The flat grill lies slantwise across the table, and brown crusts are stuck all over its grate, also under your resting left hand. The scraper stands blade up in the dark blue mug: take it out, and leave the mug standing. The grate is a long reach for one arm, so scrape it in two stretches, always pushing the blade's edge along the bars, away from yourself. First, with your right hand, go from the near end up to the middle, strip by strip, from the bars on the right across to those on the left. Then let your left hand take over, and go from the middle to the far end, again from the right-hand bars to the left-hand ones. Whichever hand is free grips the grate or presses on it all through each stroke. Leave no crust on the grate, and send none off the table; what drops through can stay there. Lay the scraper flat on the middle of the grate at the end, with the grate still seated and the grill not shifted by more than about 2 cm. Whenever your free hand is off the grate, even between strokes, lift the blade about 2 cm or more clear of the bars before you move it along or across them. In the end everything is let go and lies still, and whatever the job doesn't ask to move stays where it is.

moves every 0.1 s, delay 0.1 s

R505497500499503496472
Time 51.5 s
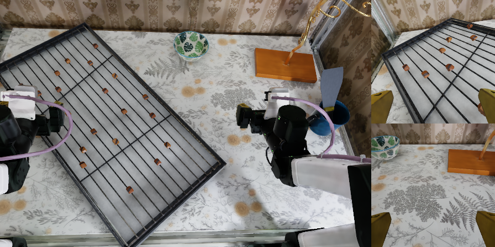C561 R563658355496541591600500504093 L409656347487535593599514508093

R509495500499507492472
R514491500499510489486
R516485502500511486500
R520475504502514484500
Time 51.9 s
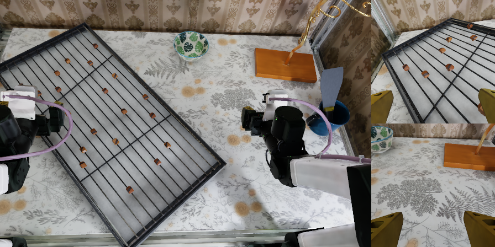C561 R565661353503545589600494500066 L409656347487535593599514508093

R521468507505516483500
R522465508506518482500
R524467507505519481500
R525471506504520481500
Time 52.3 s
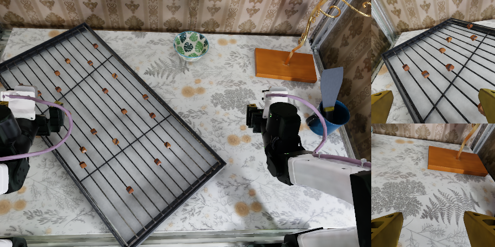C561 R569657354520543588597478488066 L409656347487535593599514508093

R525476506502520480500
R524476505502520481500
R524476505502520481500
R523471505505521482500
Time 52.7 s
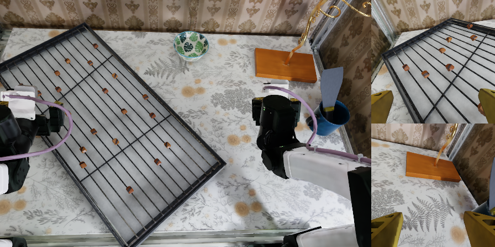C561 R574651355541535584589463472066 L409656347487535593599514508093

R522466506508521483500
R521464505509521483500
R520462505510521484500
R521461504511521484500
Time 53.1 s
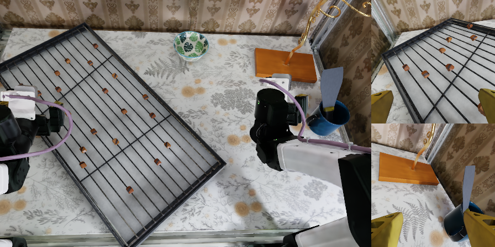C561 R580646356560524576575449458066 L409656347487535593599514508093

R521461503511522485500
R518470500508518488500
R515479499505515491500
R512486498502511493500
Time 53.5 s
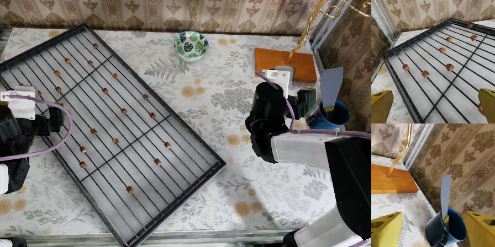C561 R584640357573511567559442445066 L409656347487535593599514508093

R511491499500509493500
R511494500499509494500
R509493501500507496500
R507492501502506498500
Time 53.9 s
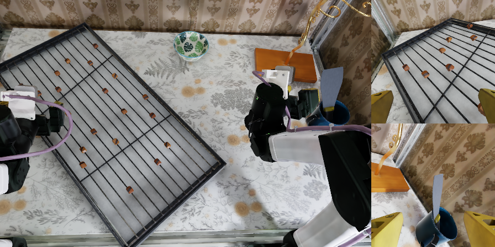C561 R586640356578508562552436444066 L409656347487535593599514508093

R504490502504505499500
R504490503504504500500
R504491503504504500500
R503492503504503500500
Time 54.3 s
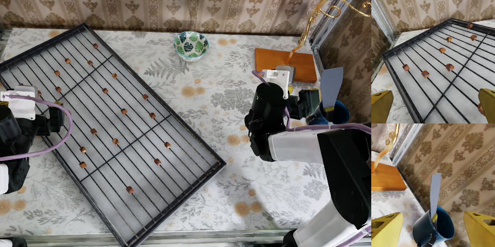C561 R587639356579507561550435443066 L409656347487535593599514508093

R503494502503503500500
R502497501
hold
hold
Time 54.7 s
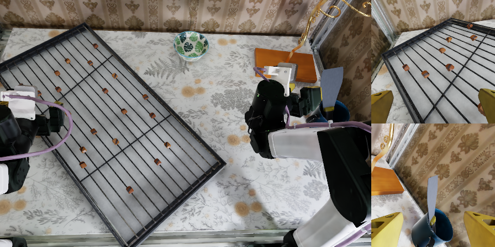C561 R587637357581505559548436440066 L409656347487535593599514508093

hold
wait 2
R509506508500504500500
R518512515500508499500
R525516520500512499500
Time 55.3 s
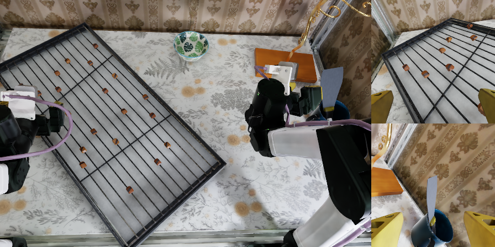C561 R589638358582505557546437438066 L409656347487535593599514508093

R527516519501513499500
R528510516502513499500
R530507514502513499500
R530504509501512499500
